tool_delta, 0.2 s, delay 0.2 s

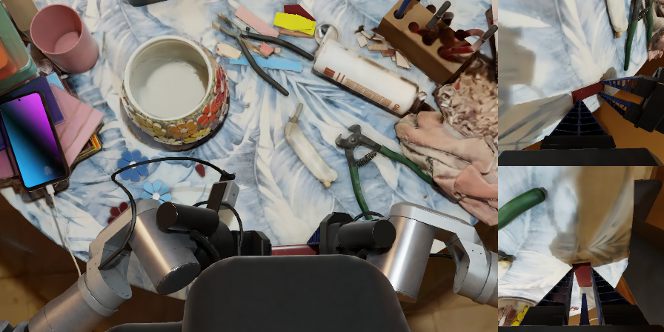R 110 1093 19, -27 96 1, -3 0 -100, 33. L 27 1075 20, 54 84 2, 84 -54 3, 0. Camera 1107, 0 99 16, 100 0 0

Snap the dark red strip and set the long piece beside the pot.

R499501501500500500467 L497500506500500500500
